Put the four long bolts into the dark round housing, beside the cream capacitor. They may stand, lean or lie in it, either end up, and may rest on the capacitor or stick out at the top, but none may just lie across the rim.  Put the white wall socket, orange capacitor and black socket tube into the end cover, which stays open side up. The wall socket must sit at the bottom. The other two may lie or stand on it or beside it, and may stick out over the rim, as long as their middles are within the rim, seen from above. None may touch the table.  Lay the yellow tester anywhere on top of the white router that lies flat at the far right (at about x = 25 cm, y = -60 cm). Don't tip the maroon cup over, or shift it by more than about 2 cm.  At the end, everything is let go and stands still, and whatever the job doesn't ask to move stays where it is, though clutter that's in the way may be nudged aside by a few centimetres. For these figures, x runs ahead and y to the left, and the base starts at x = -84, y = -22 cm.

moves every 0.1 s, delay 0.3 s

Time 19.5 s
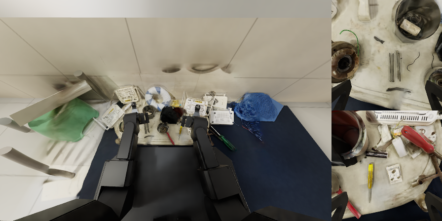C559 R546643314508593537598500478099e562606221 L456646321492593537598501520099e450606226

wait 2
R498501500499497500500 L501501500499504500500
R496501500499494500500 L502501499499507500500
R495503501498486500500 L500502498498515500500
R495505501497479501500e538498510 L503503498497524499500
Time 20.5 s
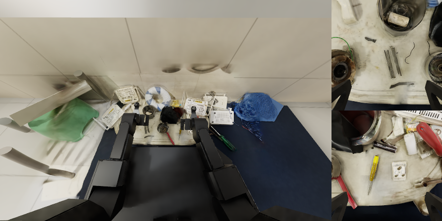C559 R543646311499594533600500503099e571606223 L458648320503594534600500492092e441605227

R498506506498472498460 L499507501496530502473
R499507506498471498466 L499508501497530502489
R498507506498471498481 L498509499497530503500
R500507508498472496494 L499510499496530503500
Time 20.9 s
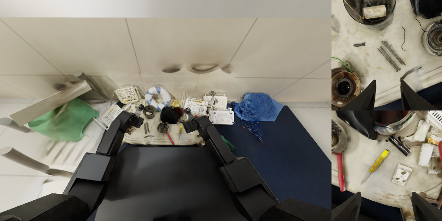C559 R542649311487596525589500545057e587602230 L458650318514596525586500449027e425599233

R499507507498472497500 L500509500497529504500
R498507507498472497500 L499509501498529504500
R500508506499473496500 L498510499498530505500e487481536
R498508506499472497500 L496510499498530505500
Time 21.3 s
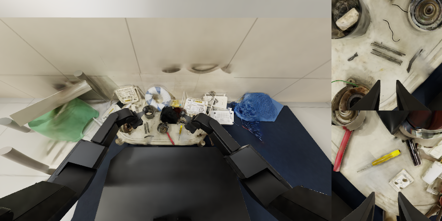C559 R540653311481597514561500579029e596597242 L459653318520597513554500416021e414593244

R499508506499472496500 L496509500499530506500
R501509509500472494500 L498509500499529505500
R500508508501472495500 L500508499499530504500
R499508507501472496500 L498508499500530505500
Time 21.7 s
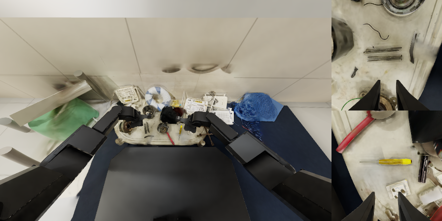C559 R538657310480598503522501597029e600591255 L459656317518598503512501401021e410585258

R497508506501472496500 L498507500501530505500
R496507507502472495500 L499508497501531505500
R491505507502471496500 L500507497502532505500
R488505506502470497500 L500507497502532504500
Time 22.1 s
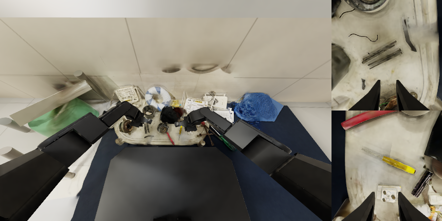C559 R539662310488599496475501597029e598584271 L459660317512599496463500407021e411576274

R490505506503470497500 L502506497503532503500
R492505505503470497500 L501507496503532504500
R492506504504470497500 L502507494502532503500
R490506505504469498500 L503508494502532502500
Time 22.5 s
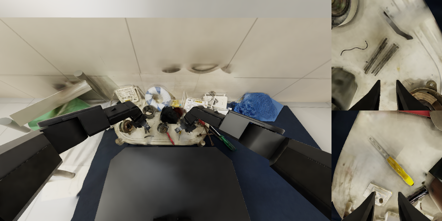C559 R538666311494600494441501581029e593578283 L459664317505600496430501428021e413568285

R489505504503471498500 L507514495502527501500
R490503505504473498500 L507520494501521501500
R490508505503480499500 L509528495500512501500
R491512504503486500500 L507532497499504500500
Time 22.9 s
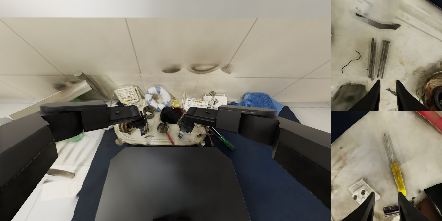C559 R537670311500600496411501545029e585571294 L457667317500600501405500469021e418563292

R493512504502493500500 L504527497
R497510503 L501521493
R497505505 L503511496
R496502503 L507505498
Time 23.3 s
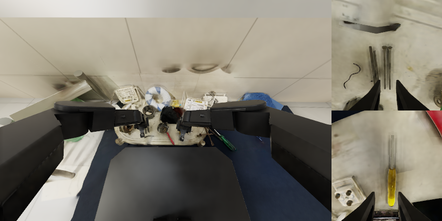C559 R534674311500600499403500526029e579568298 L459676317500600502402501479021e423565294

R494500500 L509503497
R493500500 L509503497
R493500500 L509503497
R493500500 L509503496
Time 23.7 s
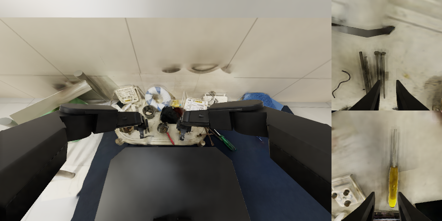C559 R535676313501600500403501526029e578569298 L457679317499600501403499478021e425567293

R495500500 L507502496
L504502497
L502501498
L502501499
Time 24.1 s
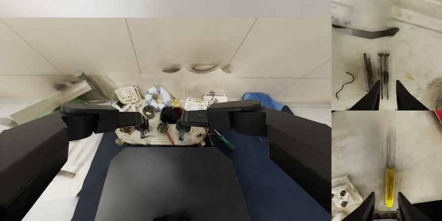C559 R534676313501600500403501525029e577569298 L459679317499600501402499479021e426567293

hold
hold
hold
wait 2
R499506501 L501504499
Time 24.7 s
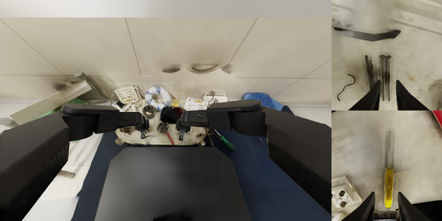C559 R534676313500600500403500525029e576569298 L460680316499600501402499479021e426568293

R498512501500501500500 L502507499
R499516500 L502509500500499501500
R500517497499502499500 L500509501
R503514498 L498508502
R502512500 L497507502
R503511500 L496506503
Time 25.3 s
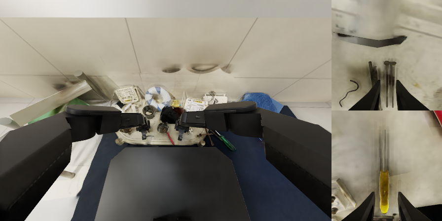C559 R532679313500600500403500525029e573571297 L462682315500600500402500479021e428569293

R502510499 L496505503
R502507498 L496504502
R502504498 L496504501
R501502499 L496504501
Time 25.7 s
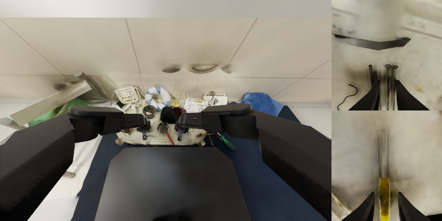C559 R532684314500600500404500526029e570573296 L462684316500600500402500479021e430571293

R500502499 L496504501
R500502498 L496504501
R501502498 L496504501
R500502498 L496504501
L496504501
L495504501
L496504501
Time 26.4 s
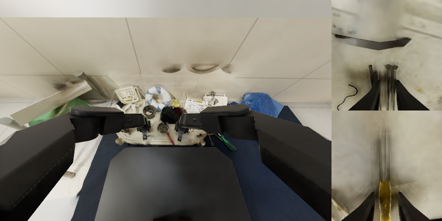C559 R533684313501600500404501527029e570573296 L462684316500600500402500479021e430571293

L495504501
L495504501
L495504501
L495504501501499501494
L495505501501499501494
L495505500
L497502501
L497502501
L497502501
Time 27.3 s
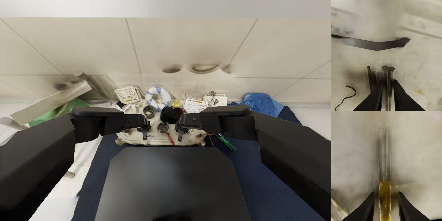C559 R533684313501600500404501527029e570573296 L462684316500600500402500479015e430571293

L497502501
L497502501
L497502501
L497502501
L497502501
L497502501
L497502501
L497502501
L497502501
R500501499500500500471 L497502501501500501485
R500501499500500500471 L497502501500500501485
R501501499500500500484 L498499501501500500492
R501501499500500500490 L498499501501500500492
R502501499500500500488 L498499501500500500492
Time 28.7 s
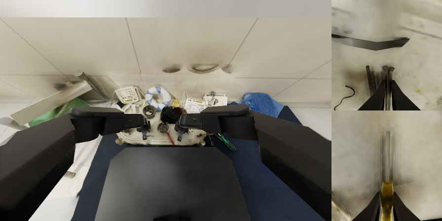C559 R532684313500600500404500527014e570573296 L461684316499600500402499478009e431571293

R500501499500500500488 L497500500
R501501499500500500488 L497500501
L497500502
L497500502
